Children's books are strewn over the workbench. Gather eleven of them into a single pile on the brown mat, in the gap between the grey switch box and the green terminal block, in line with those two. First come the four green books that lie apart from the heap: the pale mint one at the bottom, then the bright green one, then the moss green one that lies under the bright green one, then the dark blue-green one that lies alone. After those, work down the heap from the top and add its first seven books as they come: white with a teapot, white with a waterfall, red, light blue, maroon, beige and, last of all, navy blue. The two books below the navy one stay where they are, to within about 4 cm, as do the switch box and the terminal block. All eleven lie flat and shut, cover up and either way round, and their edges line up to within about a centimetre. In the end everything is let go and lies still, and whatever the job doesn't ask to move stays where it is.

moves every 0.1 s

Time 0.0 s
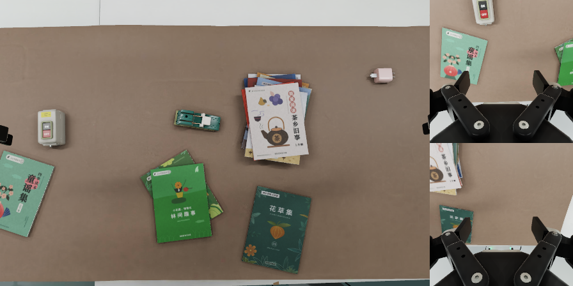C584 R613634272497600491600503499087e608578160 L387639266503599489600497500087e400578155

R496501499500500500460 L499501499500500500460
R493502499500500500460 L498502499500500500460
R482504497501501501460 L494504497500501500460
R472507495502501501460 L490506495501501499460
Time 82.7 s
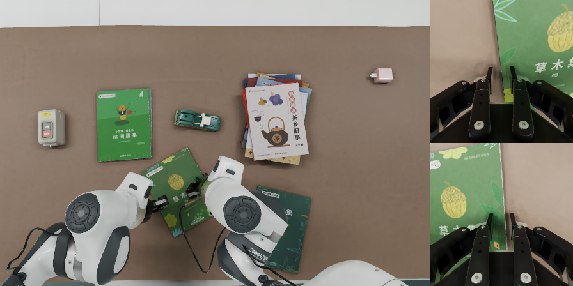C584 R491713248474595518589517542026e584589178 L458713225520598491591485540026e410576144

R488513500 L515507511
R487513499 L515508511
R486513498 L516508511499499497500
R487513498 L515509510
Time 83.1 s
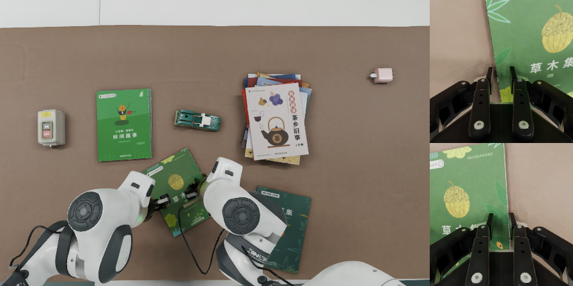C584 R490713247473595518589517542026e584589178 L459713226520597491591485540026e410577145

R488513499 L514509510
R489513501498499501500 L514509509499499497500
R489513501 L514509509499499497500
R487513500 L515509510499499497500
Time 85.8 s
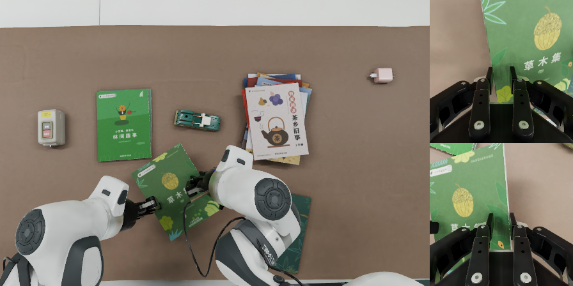C584 R488696249458590510584535543026e593585175 L459695227538592500583465543026e406576128

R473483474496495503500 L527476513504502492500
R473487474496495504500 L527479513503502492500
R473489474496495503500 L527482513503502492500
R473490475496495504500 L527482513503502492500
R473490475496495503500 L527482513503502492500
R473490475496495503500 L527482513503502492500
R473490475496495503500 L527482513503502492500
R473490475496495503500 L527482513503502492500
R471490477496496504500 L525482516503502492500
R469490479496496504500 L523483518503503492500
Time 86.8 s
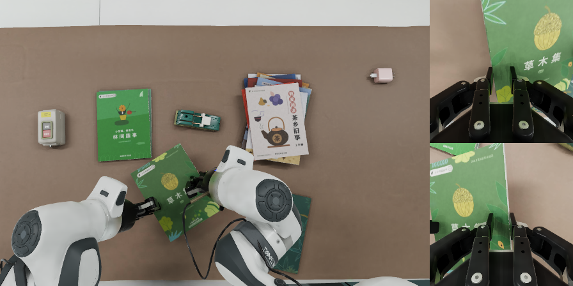C584 R488694249457590510583535543026e593584174 L459694227539592500583465543026e405576127

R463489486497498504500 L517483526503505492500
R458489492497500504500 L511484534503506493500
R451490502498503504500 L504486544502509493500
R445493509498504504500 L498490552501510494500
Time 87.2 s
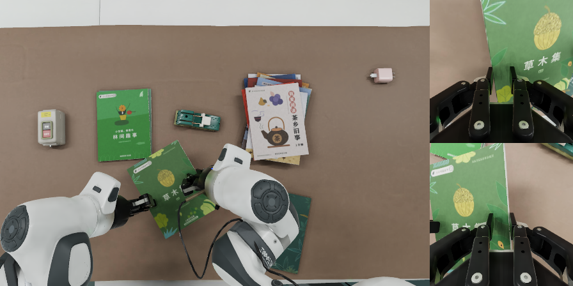C584 R485692251458590513585534541026e591585175 L455692230540591500584463540026e405576128

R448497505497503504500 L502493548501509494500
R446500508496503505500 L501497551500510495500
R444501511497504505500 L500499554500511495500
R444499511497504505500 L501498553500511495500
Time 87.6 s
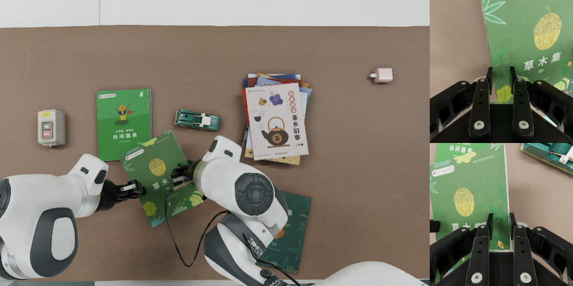C584 R479692258458589517587534536026e588588179 L448692239541591497586463534026e405576137

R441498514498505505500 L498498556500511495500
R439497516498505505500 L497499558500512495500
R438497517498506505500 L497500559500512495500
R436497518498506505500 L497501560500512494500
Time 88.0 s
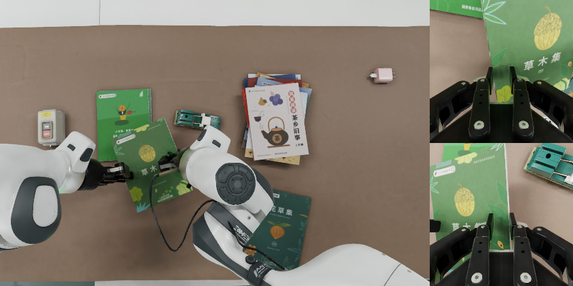C584 R471691266458588521589535529026e582593184 L439692250540591493589463527026e404577148

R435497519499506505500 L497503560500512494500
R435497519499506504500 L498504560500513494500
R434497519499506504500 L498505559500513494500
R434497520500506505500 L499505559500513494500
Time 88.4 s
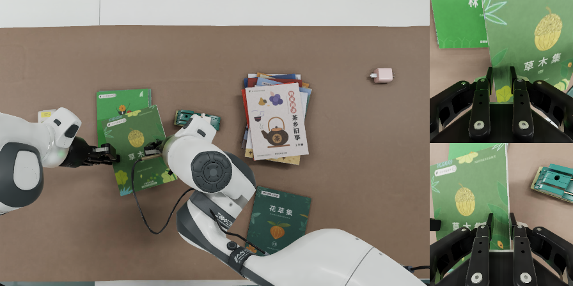C584 R463691275460588526591535521026e575600188 L429692262540591490591463519026e403579160

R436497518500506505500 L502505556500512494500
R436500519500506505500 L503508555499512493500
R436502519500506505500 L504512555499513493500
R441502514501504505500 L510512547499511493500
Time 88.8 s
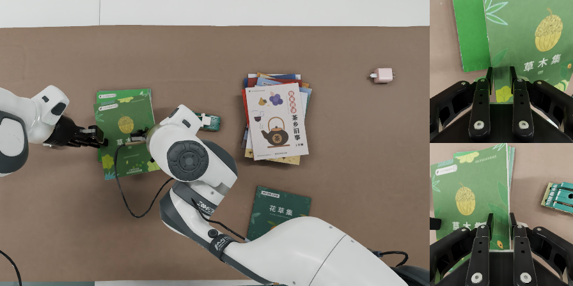C584 R455692283462588530593535514026e568608191 L420693273538591486592463512026e401584172

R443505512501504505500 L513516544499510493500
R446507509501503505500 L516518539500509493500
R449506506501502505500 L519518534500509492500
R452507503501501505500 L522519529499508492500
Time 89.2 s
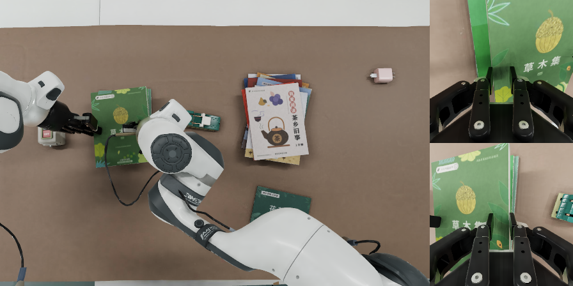C584 R450696288464588532593535510026e562616194 L415697281537591484593463508026e400589181

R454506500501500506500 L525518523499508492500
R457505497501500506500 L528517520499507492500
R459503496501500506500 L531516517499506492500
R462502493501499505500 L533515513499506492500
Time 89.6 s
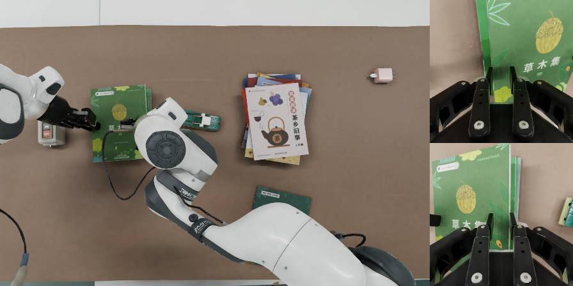C584 R448700291465588533593535508026e559621195 L412700285537591483593464506026e399593185

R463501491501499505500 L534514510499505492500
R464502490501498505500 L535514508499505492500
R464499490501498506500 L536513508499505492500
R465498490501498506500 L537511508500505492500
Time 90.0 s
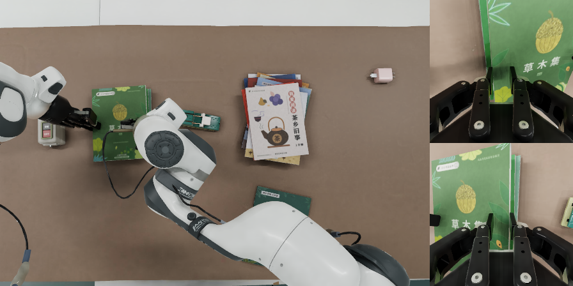C584 R447702291465588533594534507026e558623195 L412702285537591482593464505026e399594187

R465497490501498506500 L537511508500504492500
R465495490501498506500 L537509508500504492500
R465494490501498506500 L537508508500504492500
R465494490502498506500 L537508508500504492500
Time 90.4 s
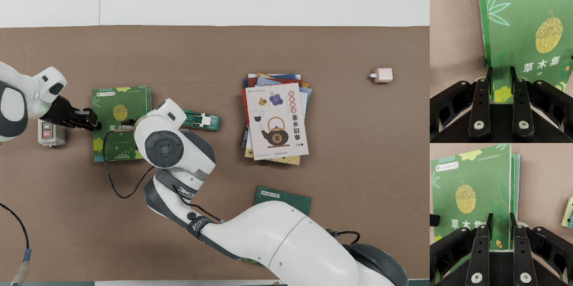C584 R447703291465588533594534507026e558623195 L412703285537591482593464505026e399594187

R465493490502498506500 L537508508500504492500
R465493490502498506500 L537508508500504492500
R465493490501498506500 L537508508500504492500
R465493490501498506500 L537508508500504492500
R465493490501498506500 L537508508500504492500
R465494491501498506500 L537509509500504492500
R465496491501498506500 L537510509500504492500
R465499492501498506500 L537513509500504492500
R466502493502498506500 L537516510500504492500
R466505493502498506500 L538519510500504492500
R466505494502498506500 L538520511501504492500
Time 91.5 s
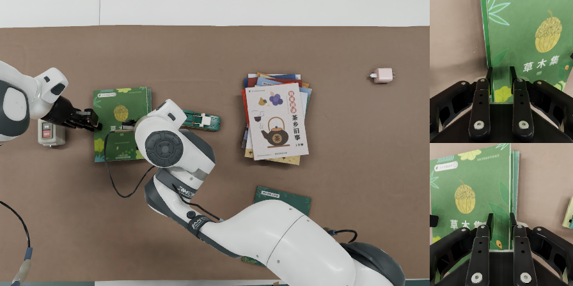C584 R447706291466588532594534507026e558625196 L412705285537591481593464505026e399595188

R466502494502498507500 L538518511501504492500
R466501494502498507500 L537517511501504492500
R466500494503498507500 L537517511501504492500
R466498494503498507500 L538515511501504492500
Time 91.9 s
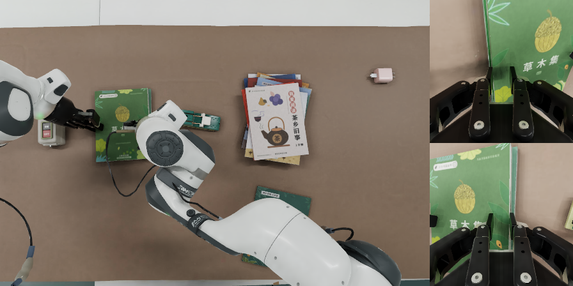C584 R447709291466588532594534507026e557626196 L411708285537591481593464505026e399596189

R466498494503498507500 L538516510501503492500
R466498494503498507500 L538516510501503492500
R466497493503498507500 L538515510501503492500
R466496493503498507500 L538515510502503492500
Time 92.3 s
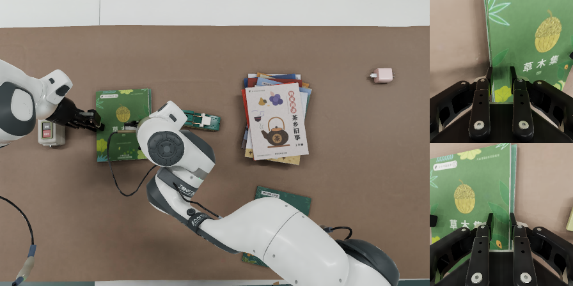C584 R447710291466588532594534507026e557627197 L411709285536591481593464505026e399596190

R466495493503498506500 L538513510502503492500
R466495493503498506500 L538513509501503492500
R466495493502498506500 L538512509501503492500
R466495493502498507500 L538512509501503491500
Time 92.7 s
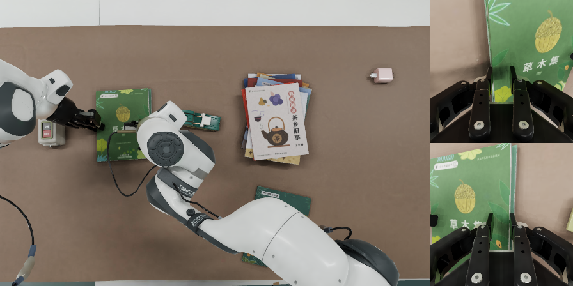C584 R447710291466588532594534507026e557627196 L411709285536591481593464505026e399597190

R466495493502498507500 L538512509501503491500
R466495492502498507500 L538512508501503491500
R466495492502498507500 L538512508501503491500
R466495492502498507500 L538512508501503491500
R477498496502500502500 L527513508501504497500
R488501500502501498500 L515515508502505502500
R499502503501503493500 L503515508502505507500
R509503507500504489500 L491515507502505511500
R510495506500503490506 L492506506502503509500
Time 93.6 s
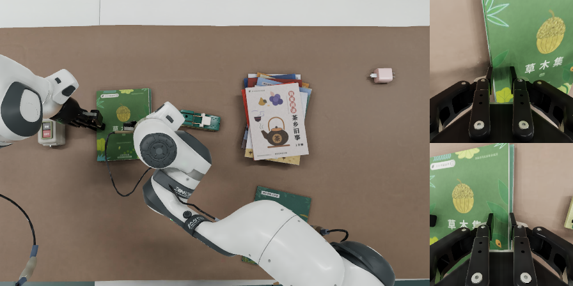C584 R448710291471590533596529505026e555628195 L411710286529594481595470500026e400596190

R509486507501502493506 L492496505501502506500
R513475502500502495505 L497483500501501503500
R519467496499502496500 L501474496
R531464486497503496500 L508472487499502502500
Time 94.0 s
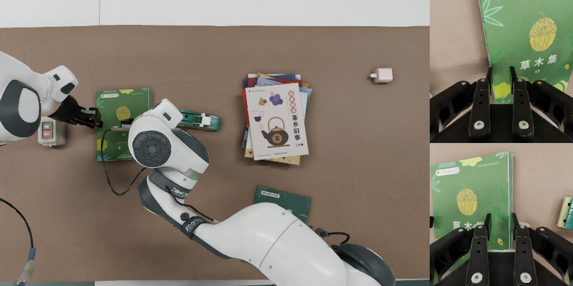C584 R448704292473590534596527503032e556626194 L412704287526595483596473499026e401594187

R541464477496503495500 L513473479499503502500
R552475469494503495500 L518485474498503502500
R557485463492504495500 L520495470498503501500
R554493463492503496500 L517504472498503501500
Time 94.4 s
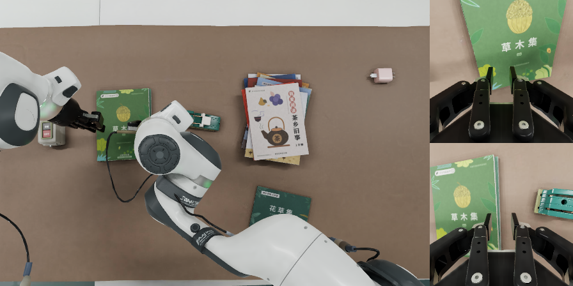C584 R458696287477592532597524500032e561613191 L418696281525595482597474497026e403589181

R552497462492503498500 L516508472499503501500
R550499461492503499500 L517509474499503501500
R548500461492503500500 L518509476
R549499460492503500500 L519509476501502501500
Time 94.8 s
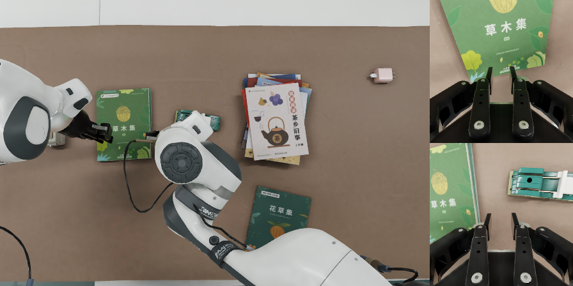C584 R470697279480594527597522495032e568602186 L424695274524595479597474495026e405586176

R550498460493503500500 L520508476501503502500
R550497460493503500500 L520508476501503502500
R550496460493502500500 L520507476501503501500
R550496460493501500500 L520507476502502501500
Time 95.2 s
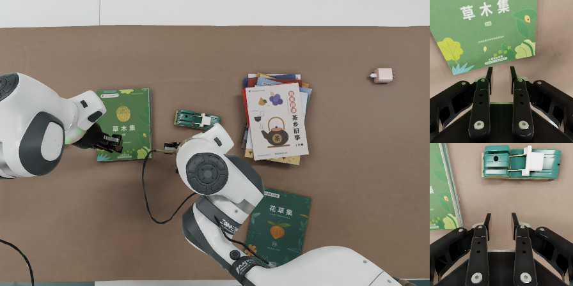C584 R482697270481596522597521489032e576594180 L431695267523595479597475492026e406584171

R549496460494500500500 L520507476502502501500
R549496460494499500500 L520507476501502501500
R549496460494498500500 L521507476501503501500
R548495460494497500500 L521506477
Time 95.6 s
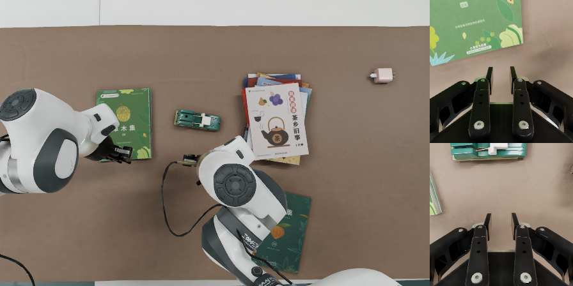C584 R495697261482597517597520486032e582587173 L438695259521595478597476490026e407582166

R536495470496497501500 L514507485
R536495470496497501500 L514506485
R537495469496497501500 L515506484502502500500
R541496466495497501500 L518506482
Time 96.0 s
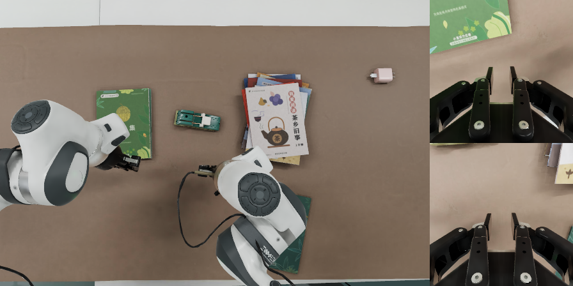C584 R504697253482598513597519486032e587582167 L443695254520595478596477488026e408580162

R533495473496497501500 L515506486
R535494471496497500500 L516505485501501500500
R536494468496497500500 L518505484501502500500
R541495464495496500500 L521505481
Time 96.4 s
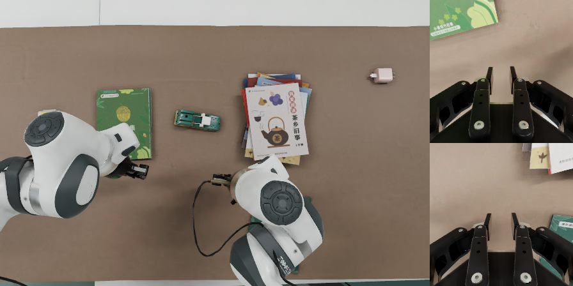C584 R513697247482598509597519486032e591579160 L448695249519596478596477486026e408579159

R533494470496496500500 L516505486
R536493468495497500500 L517505485501501500500
R538493466494497500500 L518504485501501499500
R542493463493497500500 L521504482501502499500
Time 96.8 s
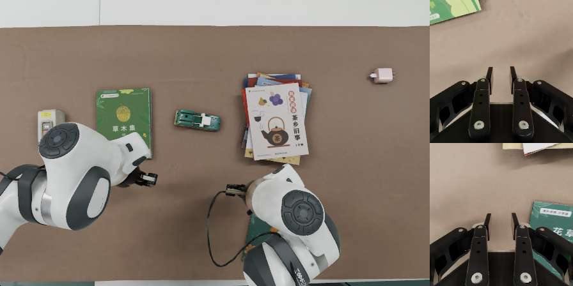C584 R522698239483598505597517486032e595577153 L453695244518596477596478484026e409578156

R534493471495497501500 L517504487
R536492470495497501500 L519504485
R537492468495497501500 L520504484502501499500
R542493463494497501500 L523504481
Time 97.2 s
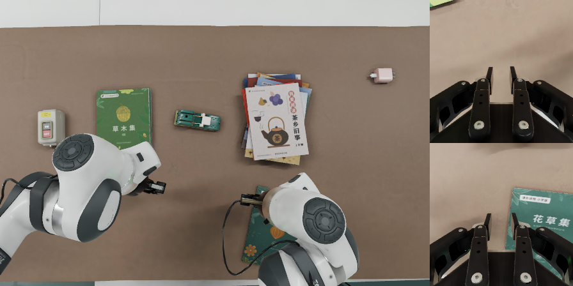C584 R531698233484599501598516486032e599576146 L458695239516596477596480482026e409578153

R533492471495497501500 L519503486
R534491469495497502500 L520502485501501498500
R535491467495496502500 L521502484
R539492463494496502500 L524503482500501497500
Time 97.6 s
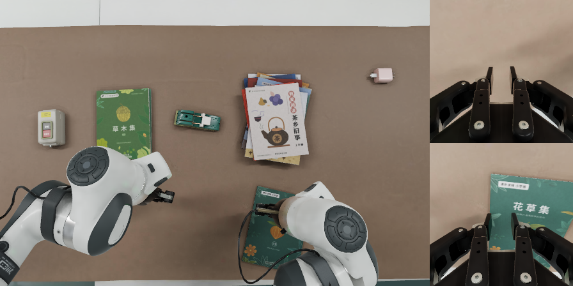C584 R540698226486599497598514486032e603575139 L463695233515596477596481480026e410577150

R543493461494497502500 L528503479500501497500
R543493460494497503500 L529503478500501497500
R540493461495497503500 L528503480
R539497462495497503500 L527505480501501497500
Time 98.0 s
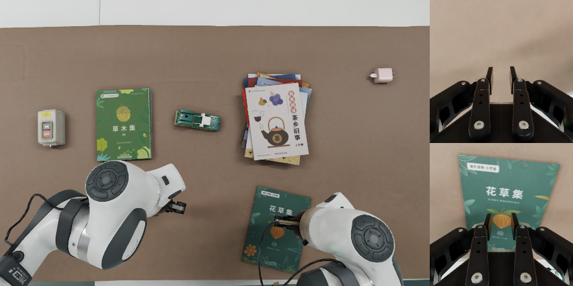C584 R552698217487599491598512486032e608575130 L470695227513596477596481477026e410577148

R538502462495497504500 L526508480
R530503467495497504500 L522508484
R526508471496497504500 L520511486500500497500
R521509474496497504500 L517511489
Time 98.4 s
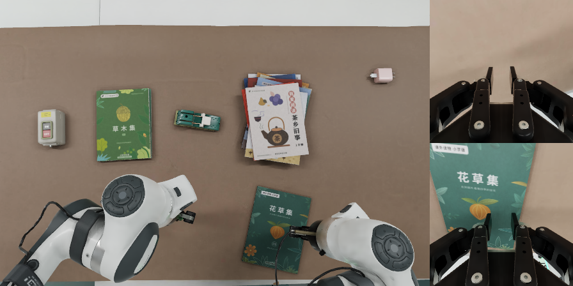C584 R562702209487598488598511485032e611576124 L475697222513597478595482475026e411577146

R518510477496497504500 L516512491
R513511482497497504500 L514512493500500497500
R509510487498497504500 L513513495499500497500
R505508491500497505500 L512512497499499497500
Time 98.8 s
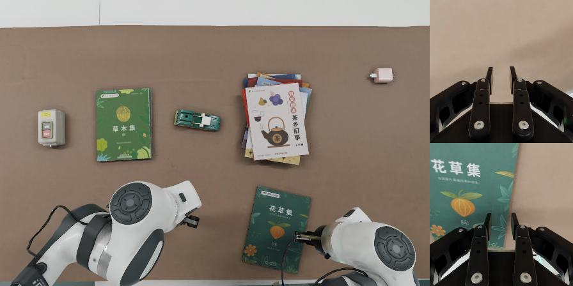C584 R566706205488598484599510486032e612577123 L477699219512597478595482474026e411577146

R502507494500498505500 L511512499499499497500
R501505496500498505500 L511511501499499497500
R500505498500498504500 L510511501499499497500
R499506499500498504500 L510512502499499497500
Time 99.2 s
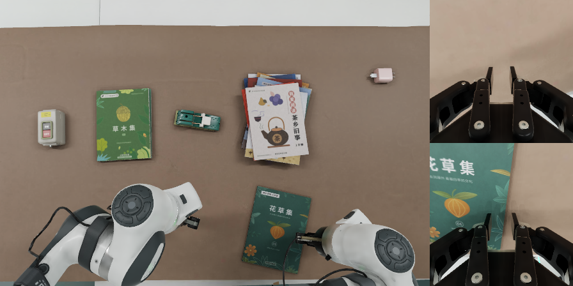C584 R567708204488598485599510486032e612577123 L477700219512597478595482474026e412577146

R498507499500498504500 L510513502499499497500
R497507499499498504500 L511513502498499497500
R497506499499498504500 L511512502498499497500
R496505500499498504500 L511511503498499497500
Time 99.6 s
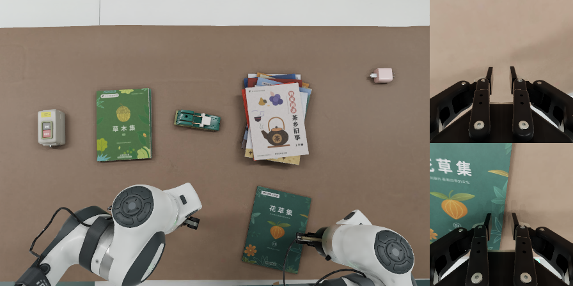C584 R568710204488598485599510486032e611576123 L477701218512597478595483474026e412577146

R496504500499498504500 L511510503498499496500
R496503500499498504500 L511510503499499496500
R496502499499497504500 L511509503499499496500
R496502499499497504500 L509509503499500497500
